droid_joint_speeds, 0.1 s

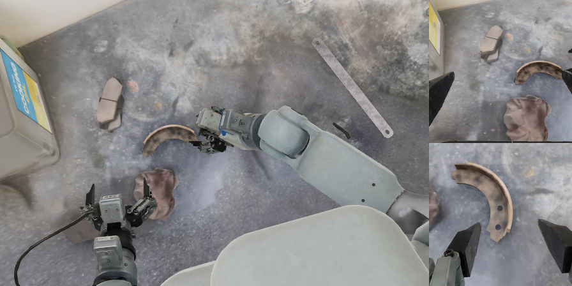R joints -61 71 -9 84 -6 -29 -26, 380 28 67, 34 53 -78, 86 -52 2, 61. L joints 116 -73 -29 -122 -12 14 -2, 289 209 223, 79 -13 -60, -15 -99 2, 101. Camera 102 62 1456, 17 -5 -98, -27 -96 0

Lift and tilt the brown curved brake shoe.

[0.18, 0.01, -0.10, -0.17, -0.03, 0.03, -0.18, 0.41, 0.00, 0.00, 0.00, 0.00, 0.00, 0.00, 0.00, 0.00]
